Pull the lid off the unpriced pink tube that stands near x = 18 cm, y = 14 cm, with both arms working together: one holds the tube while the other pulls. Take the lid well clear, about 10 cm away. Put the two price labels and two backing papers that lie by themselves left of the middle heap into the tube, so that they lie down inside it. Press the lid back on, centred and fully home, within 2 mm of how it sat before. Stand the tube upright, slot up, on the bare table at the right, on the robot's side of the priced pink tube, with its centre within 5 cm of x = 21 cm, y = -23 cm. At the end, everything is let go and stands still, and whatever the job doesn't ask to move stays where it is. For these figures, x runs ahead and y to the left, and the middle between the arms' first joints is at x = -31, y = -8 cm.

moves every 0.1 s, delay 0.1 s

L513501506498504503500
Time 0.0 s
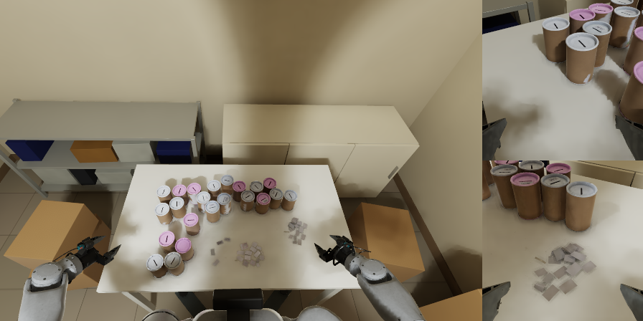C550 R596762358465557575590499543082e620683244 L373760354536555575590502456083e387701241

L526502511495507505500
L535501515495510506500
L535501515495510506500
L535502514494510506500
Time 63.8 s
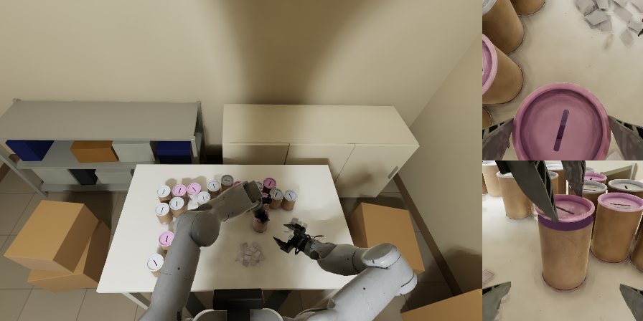C550 R553779376433541562568500573081e610683305 L534777393531594513539500408070e471678331

L500507499
L500506499
L499506500
L499507500
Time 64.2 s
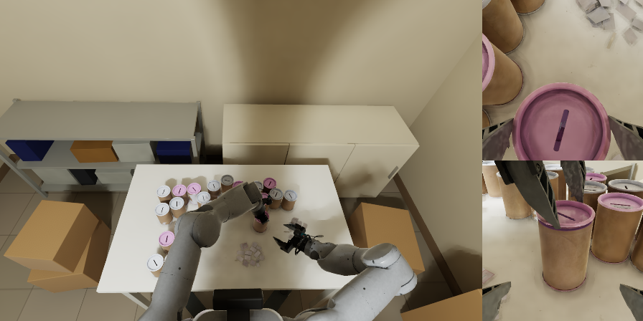C550 R553779376433541562568500573081e610683305 L534779393532594513539500408070e472680331

L499509499
L498510498
L497510497
L496510497
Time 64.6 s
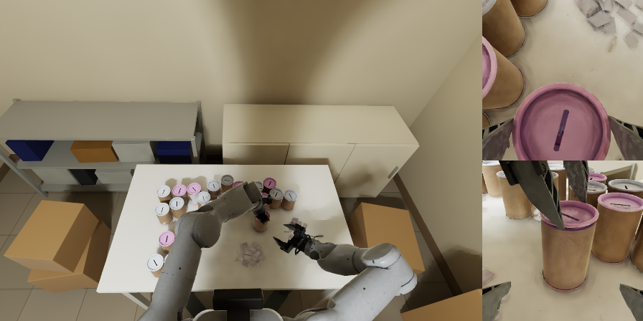C550 R553779376433541562568500573081e610683305 L534779394533593514539500408070e472681331

L496510497
L496510497
L496510497
L496510497
L496510497
L495510497
L495510497
L495510497
L495510497
L495510497
L495510497
L495510497
L495510497
L495505497
L495500497
L495497497
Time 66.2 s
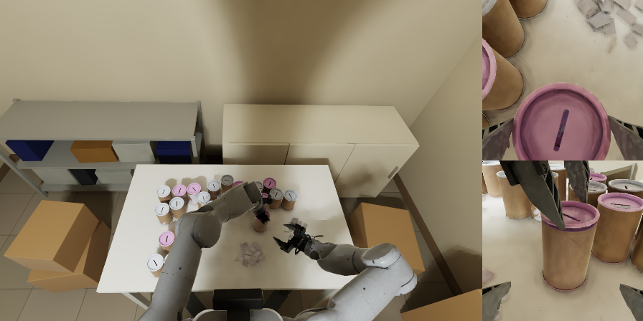C550 R553779376433541562568500573081e610683305 L535779393533594514539500408070e472680331

L497495498
L499496500500499500508
L500498501
hold
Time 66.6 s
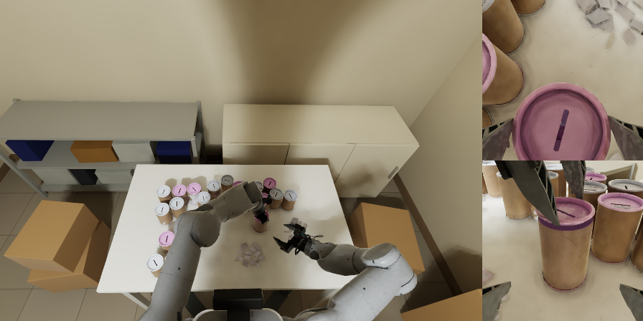C550 R553779376433541562568500573081e610683305 L534778393531594513539500408070e471679331

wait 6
L500501500
L501502501
L501502501
L501503500
L500504499
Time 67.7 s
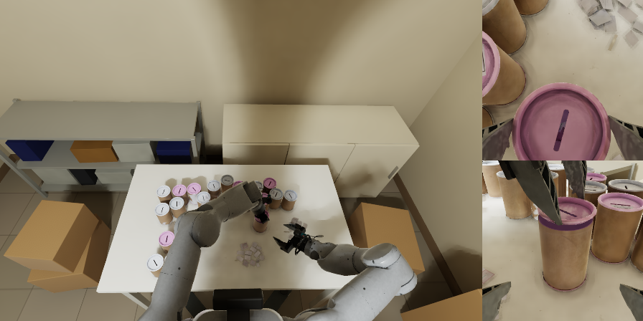C550 R553779376433541562568500573081e610683305 L534778393532594514540500408070e472679331

L500505499
L500504499
L500505498
L500505498
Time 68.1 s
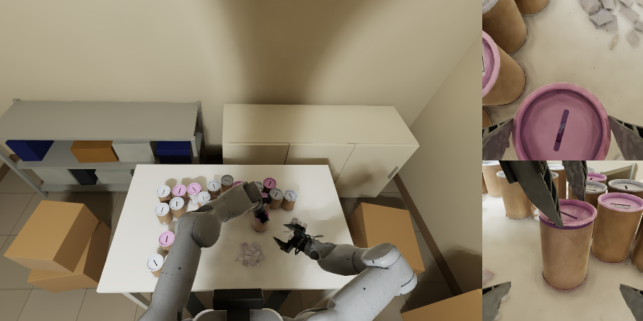C550 R553779376433541562568500573081e610683305 L534779394532594514540500408070e472680331

L500505498
L499504497
L498504498
L498504498
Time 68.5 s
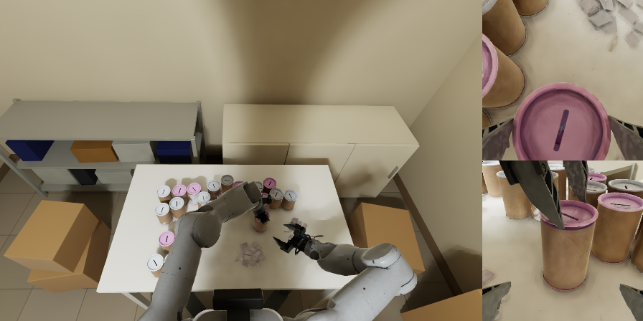C550 R553779376433541562568500573081e610683305 L534779394532594514540500408071e472680331

L499504498
L499504498
L498504499
L498504499
L498504498
L498504498
L499504498
L499503498
L498501498
L498499498
L498499498
hold
L500500500500501500514
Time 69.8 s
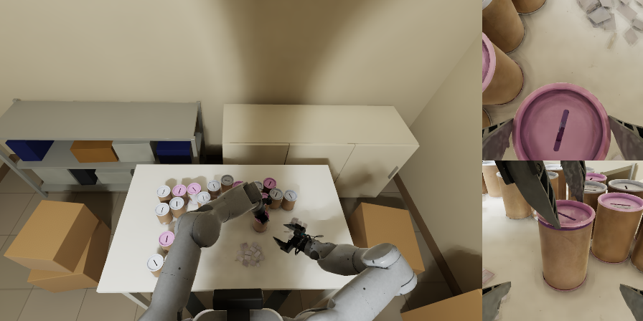C550 R553779376433541562568500573081e610683305 L534779393532594514539500408070e472680331

L500500500500501500507
hold
hold
hold
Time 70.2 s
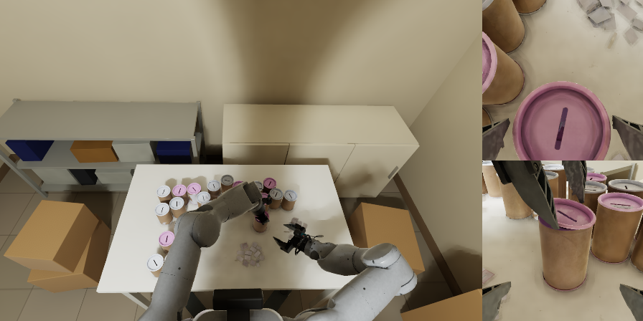C550 R553779376433541562568500573081e610683305 L533779393532594513539500408078e472680331

hold
L500503499
L500506500
L500504500
hold
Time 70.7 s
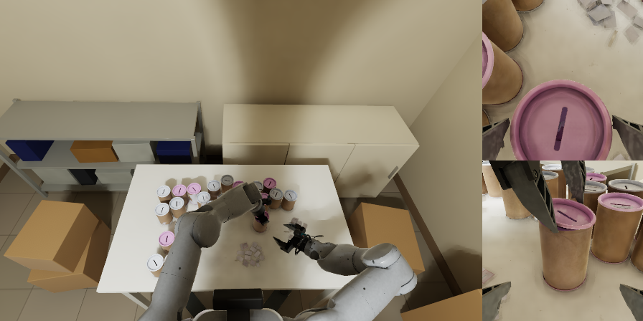C550 R553779376433541562568500573081e610683305 L533780393532594513539500408078e472680331

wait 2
L502499500
L503498500
L502499501500499500477
L501499500500499500477
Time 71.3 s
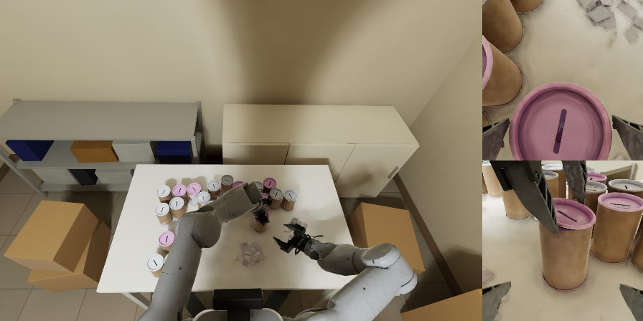C550 R553779376433541562568500573081e610683305 L534780393531594513539500408074e472681331

L501500500500500500485
L501500500500500500485
L501500500500500500485
L500501500501500496490
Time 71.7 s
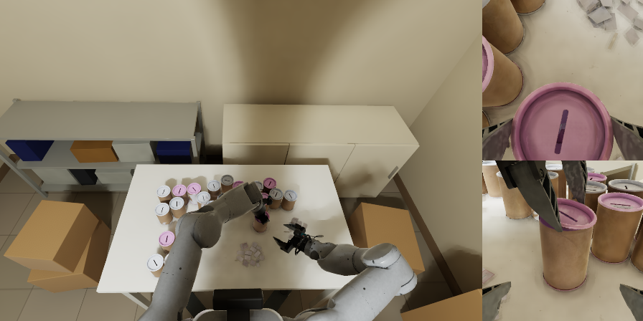C550 R553779376433541562568500573081e610683305 L534780393531594514539500408070e472681331

L500502500503500491490
L498503499503500490490
L497504498503500491490
L497506498501499495490
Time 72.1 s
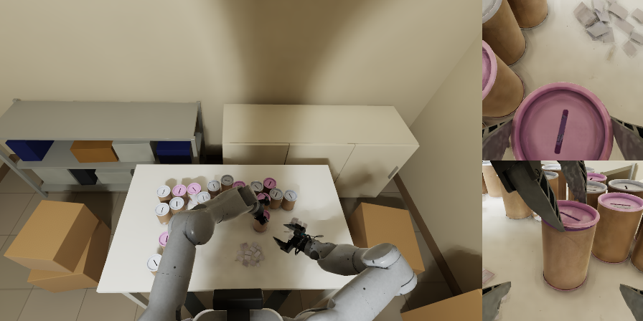C550 R553779376433541562568500573081e610683305 L535780394543589518538501408070e467679332

L496509498e504499499
L498508498e508499498
L495507498
L497505498
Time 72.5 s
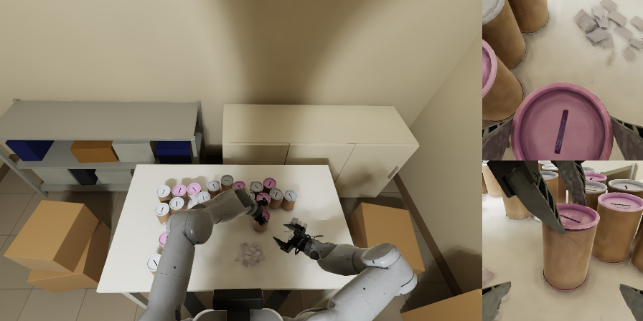C550 R553779376433541562568500573081e610683305 L535780394546587519539499408071e466678332

L497505499
L497505499
L497505499
L497504498
L497504498
L497504499
L497504499
L498504499
L498504499
L497504498
L497505498
L497504498
L497505499502500501490
L497505499504500501490
L495506498504500501490
L495506498503500501490
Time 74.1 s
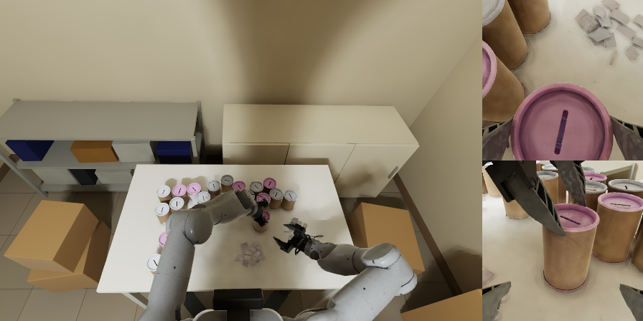C550 R553779376433541562568500573081e610683305 L535781394546586522539503408071e466677332

L495505499
L496505499e504498499
L496505499e504498499
L496505499
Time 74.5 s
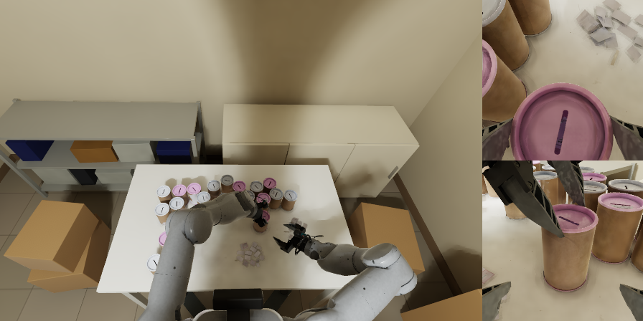C550 R553779376433541562568500573081e610683305 L535781394546585524539505408071e466676332

L496504499
L496504499
L496504499
L496504499
L496504499
L497504499
L497504499
L497504499
L497504499
L497504499
L497504499
L498499500
L500493500
L500494500
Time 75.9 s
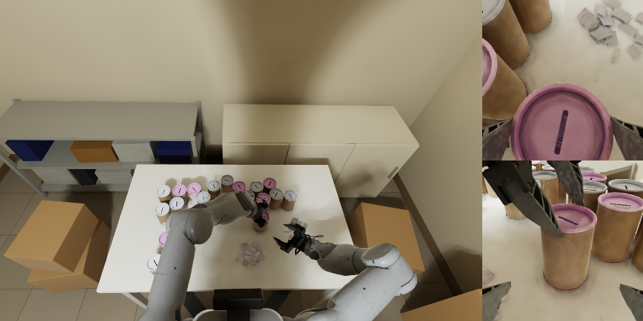C550 R553779376433541562568500573081e610683305 L534781393545586524539505408071e466676332

L501496501
hold
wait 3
L501503500
L501506500
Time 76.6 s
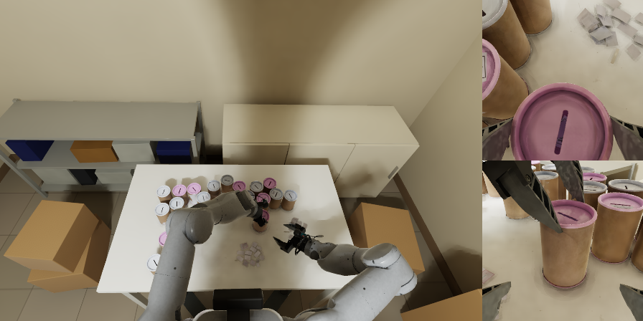C550 R553779376433541562568500573081e610683305 L534780394544586524539506408071e466675332

L500506499500500500514
L499503500500500500513
L499501501501500500509
L499501501
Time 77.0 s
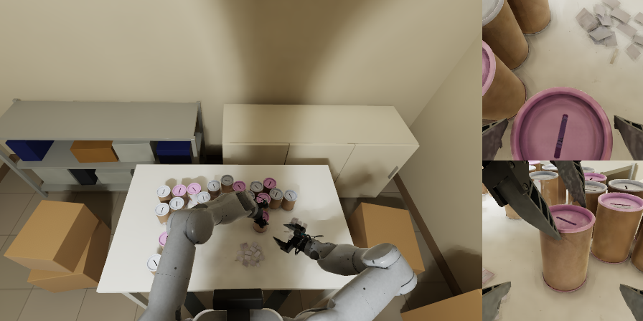C550 R553779376433541562568500573081e610683305 L535781393545586524539505408081e467676332

L498501500
L498501501
L498501501
L494482499
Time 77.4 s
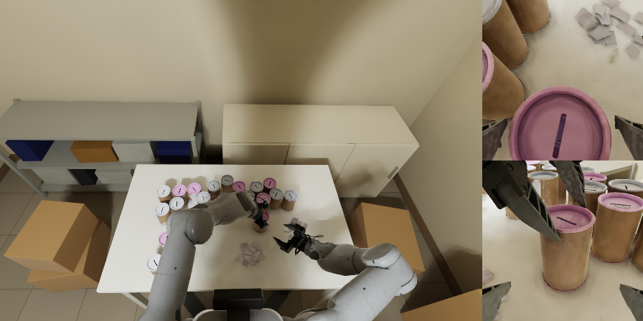C550 R553779376433541562568500573081e610683305 L535781393545586524539506408081e466674332

L489463496
L484452495
L480454491
L488473494
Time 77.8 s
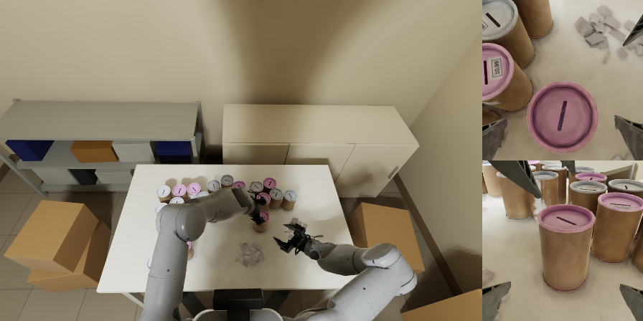C550 R553779376433541562568500573081e610683305 L530768391545586524539506408081e462664330

L497491498
L501500497
hold
hold
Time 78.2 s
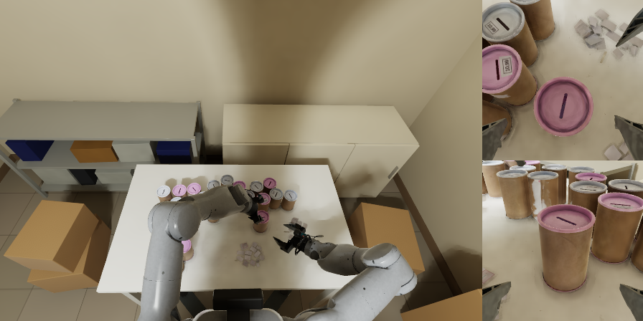C550 R553779376433541562568500573081e610683305 L527763390545586525539506408081e459659328

hold
hold
hold
hold
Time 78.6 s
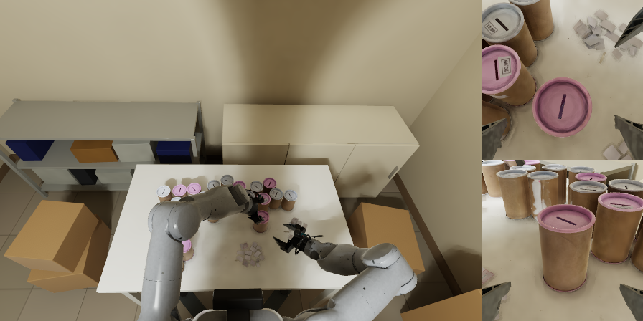C550 R553779376433541562568500573081e610683305 L528763390545586525539506408081e459659328

hold
hold
hold
hold
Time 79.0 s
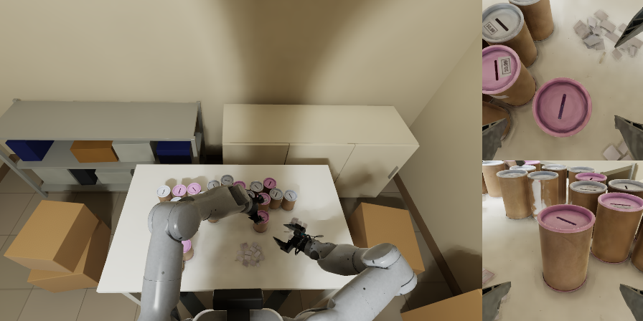C550 R553779376433541562568500573081e610683305 L528763389545586525539506408081e459659328

hold
hold
hold
hold
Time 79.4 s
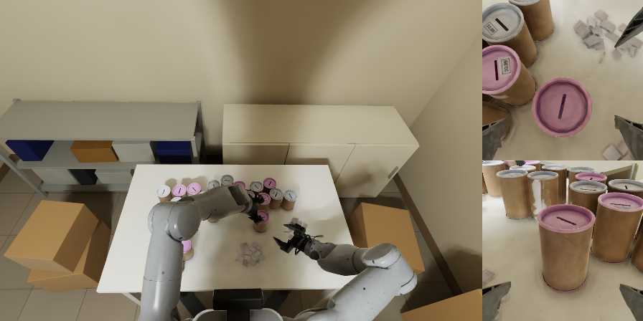C550 R553779376433541562568500573081e610683305 L528763389545586525539506408081e459659328

done
